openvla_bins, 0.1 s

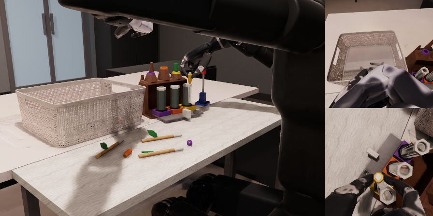R 98 -111 1135, -24 96 -13, -93 -18 32, 12, tips 7 98 169, 9 136 178, -12 101 122, -23 102 122, -37 101 124. L -101 -201 882, -51 40 76, 77 -18 61, 38, tips 29 104 164, 31 166 168, 30 111 106, 50 114 101, 65 118 97. Camera 357, 0 -96 -28

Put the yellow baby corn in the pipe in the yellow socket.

129 124 132 116 133 131 0 128 128 128 128 128 128 128 128 128 128 128 128 128 128 128 128 128 128 128 128 128 101 128 128 128 128 128 128 128 128 128 128 128 128 128 128 128
